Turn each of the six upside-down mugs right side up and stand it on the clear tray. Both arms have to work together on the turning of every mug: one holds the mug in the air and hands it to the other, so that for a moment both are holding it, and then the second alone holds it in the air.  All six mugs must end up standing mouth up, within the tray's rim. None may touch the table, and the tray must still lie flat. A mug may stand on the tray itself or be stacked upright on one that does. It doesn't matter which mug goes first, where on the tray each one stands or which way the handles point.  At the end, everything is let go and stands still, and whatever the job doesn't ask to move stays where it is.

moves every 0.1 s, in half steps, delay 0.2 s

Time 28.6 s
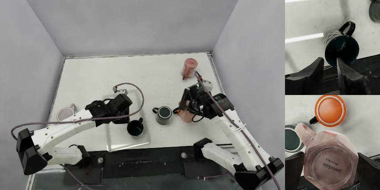C559 R553679339508587549595508470082 L472693331523586545597475500028

R428448526483506547490 L509484523498504462510
R418438536481510555490 L508478530500502454516
R409436549481514559490 L506472536503500450510
R403438549481514561490 L512466537505502448516
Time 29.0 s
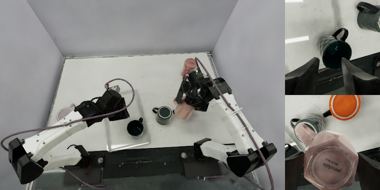C559 R545675345496594535591518464082 L469689337536579550589455506044

R401438545479514563490 L516464537505504446510
R400434543479514563490 L518464537505504444507
R400430543478514565490 L518462537505504442500
R397430545478514565490 L518456537505504440500
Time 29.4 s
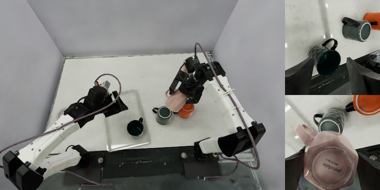C559 R536672352482595524584528454082 L467684343548568555578438508057

R398428543478516567490 L518450539507504440500
R396426542476516569490 L518446539509504440500
R394422542476514571490 L516446539509502440500
R394416542476514571490 L520444541511502441500
